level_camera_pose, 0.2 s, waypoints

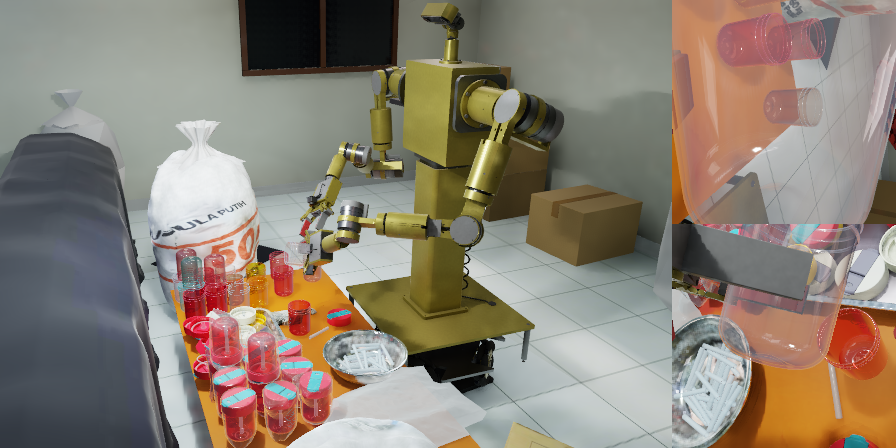R -83 676 1771, -32 60 -74, -60 47 64, 81. L -103 734 1723, -39 48 79, 3 -85 53, 69. Camera 997, 0 34 94, 100 0 0
R479669693468560426440547564081 L474683681461548579503415553069

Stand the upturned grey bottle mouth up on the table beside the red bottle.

R478668692473564428439547564083 L474683681461549578524423560063
